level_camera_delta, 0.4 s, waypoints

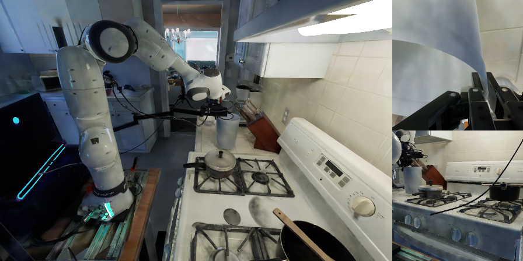R 129 383 904, 18 85 50, -97 6 24, 6. Camera 582, 0 46 89, 100 0 0

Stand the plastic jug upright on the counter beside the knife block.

R501507502500501500494
